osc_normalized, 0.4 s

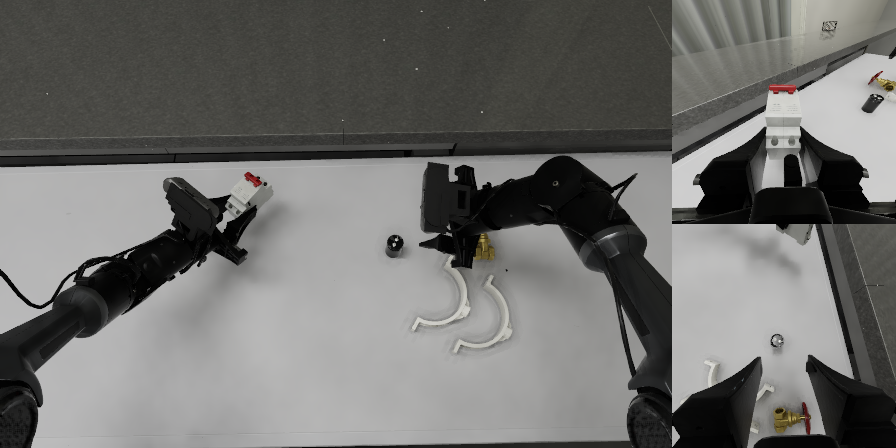R 410 -140 124, 19 48 -86, 98 -10 16, 52. L 456 161 93, 74 -54 -40, -62 -78 -8, 34. Camera 143 -10 726, 41 2 -91, 1 -100 -2

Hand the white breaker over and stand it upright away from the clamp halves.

[0.019, 0.009, -0.086, 0.064, 0.074, -0.071, -0.06, 0.021, 0.096, -0.114, -0.031, 0.049, 0.081, 1.00]
